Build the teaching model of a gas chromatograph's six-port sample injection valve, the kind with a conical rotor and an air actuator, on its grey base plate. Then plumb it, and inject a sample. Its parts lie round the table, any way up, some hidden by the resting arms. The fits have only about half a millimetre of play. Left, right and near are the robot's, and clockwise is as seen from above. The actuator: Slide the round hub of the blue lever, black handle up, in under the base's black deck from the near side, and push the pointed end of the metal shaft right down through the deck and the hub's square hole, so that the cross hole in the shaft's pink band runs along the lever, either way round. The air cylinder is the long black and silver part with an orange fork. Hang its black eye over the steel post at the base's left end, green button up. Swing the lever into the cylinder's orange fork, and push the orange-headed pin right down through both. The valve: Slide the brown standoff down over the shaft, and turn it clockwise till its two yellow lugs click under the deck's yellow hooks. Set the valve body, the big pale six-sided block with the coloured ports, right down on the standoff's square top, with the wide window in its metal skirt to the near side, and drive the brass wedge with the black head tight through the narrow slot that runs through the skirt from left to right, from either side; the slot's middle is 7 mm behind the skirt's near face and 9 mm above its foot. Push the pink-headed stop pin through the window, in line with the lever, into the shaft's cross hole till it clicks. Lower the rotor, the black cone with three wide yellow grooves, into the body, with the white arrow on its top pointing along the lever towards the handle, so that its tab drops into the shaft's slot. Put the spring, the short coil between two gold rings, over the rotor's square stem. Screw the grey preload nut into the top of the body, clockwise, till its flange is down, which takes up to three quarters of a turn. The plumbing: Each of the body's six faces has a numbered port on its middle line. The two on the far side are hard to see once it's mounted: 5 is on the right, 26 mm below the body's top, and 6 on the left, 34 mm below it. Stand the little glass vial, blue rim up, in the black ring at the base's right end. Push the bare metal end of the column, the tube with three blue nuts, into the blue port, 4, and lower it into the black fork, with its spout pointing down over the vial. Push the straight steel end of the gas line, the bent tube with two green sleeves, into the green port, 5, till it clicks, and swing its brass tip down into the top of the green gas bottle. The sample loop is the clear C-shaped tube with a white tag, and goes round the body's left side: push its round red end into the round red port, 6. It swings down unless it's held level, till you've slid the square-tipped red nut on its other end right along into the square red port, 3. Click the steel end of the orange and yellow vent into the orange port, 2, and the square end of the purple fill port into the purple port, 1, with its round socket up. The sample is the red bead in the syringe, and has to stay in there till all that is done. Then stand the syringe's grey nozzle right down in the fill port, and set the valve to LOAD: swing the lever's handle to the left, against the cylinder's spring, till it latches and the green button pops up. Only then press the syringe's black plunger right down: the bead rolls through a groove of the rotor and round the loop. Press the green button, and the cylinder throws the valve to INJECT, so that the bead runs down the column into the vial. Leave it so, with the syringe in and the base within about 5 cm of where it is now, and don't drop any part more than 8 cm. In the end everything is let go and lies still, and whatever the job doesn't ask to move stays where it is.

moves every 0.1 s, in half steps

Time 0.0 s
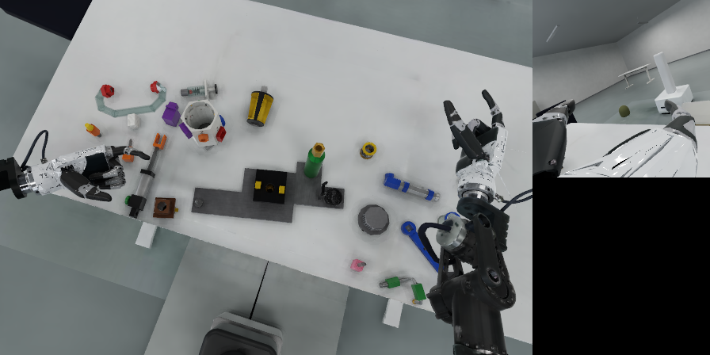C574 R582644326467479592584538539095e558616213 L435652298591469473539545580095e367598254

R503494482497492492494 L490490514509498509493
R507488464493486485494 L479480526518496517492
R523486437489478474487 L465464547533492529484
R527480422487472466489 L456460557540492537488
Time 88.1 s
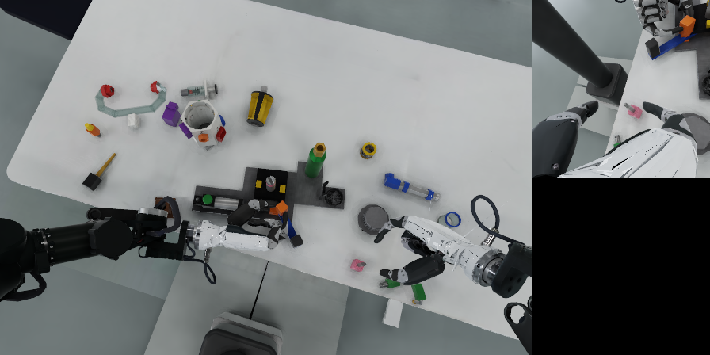C574 R543657262432569476500534594049e583576195 L502677287567534566568508427017e401625261

L499504498e497508491
L499504496
L499504496
L499504496
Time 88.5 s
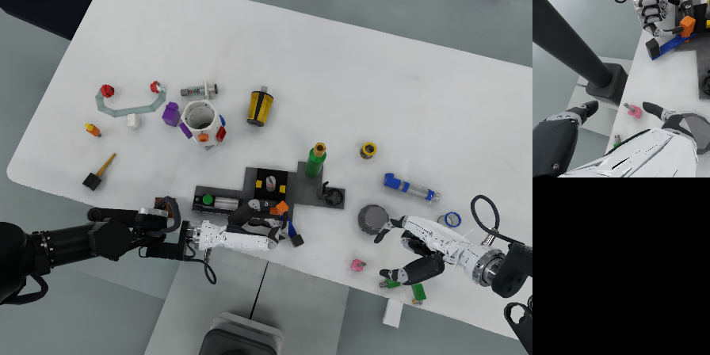C574 R543657262432569476500534594049e583576195 L502678287567534566568508427017e400626260

L499502496
hold
L499502498500500500514
L499502498500500500511
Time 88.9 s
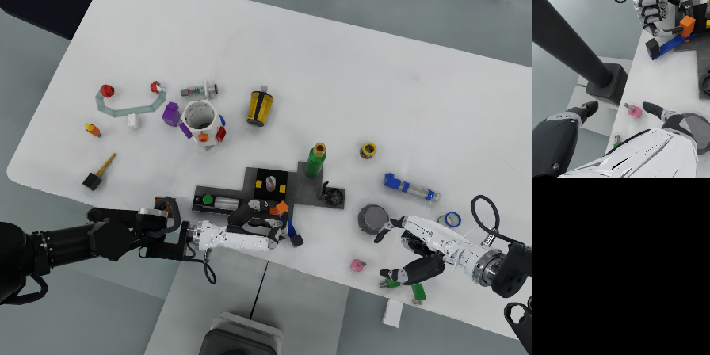C574 R543657262432569476500534594049e583576195 L502678287566534566568508427018e400626260

L499502498500502500508
hold
hold
L501498504
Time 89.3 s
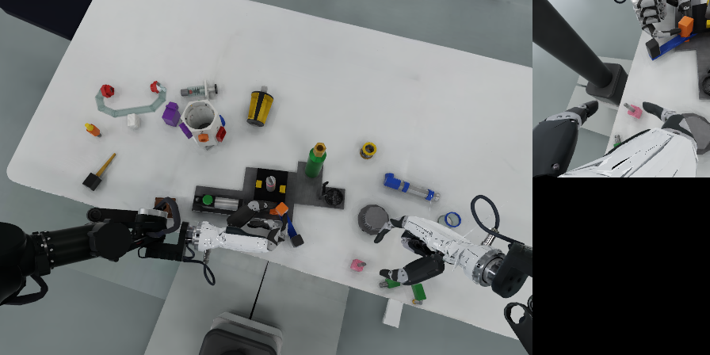C574 R543657262432569476500534594049e583576195 L501678286567535566568508427019e400626260

L498496501500498500525
L497494497500500500525
L495496497500500500513
L496500501500500500505
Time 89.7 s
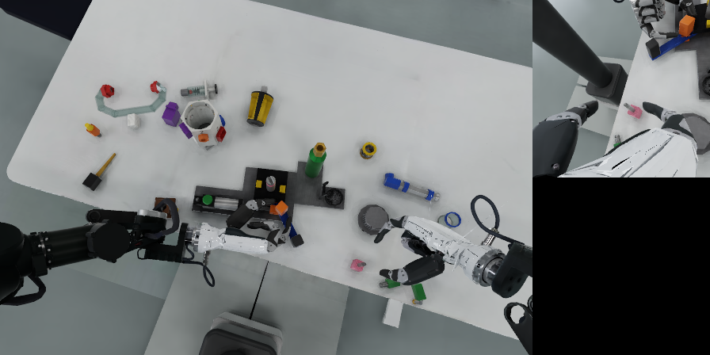C574 R543657262432569476500534594049e583576195 L501678286567535566568508427040e399626260

L485496492
L476492485
L473494484e465504478
L477496487e470508474
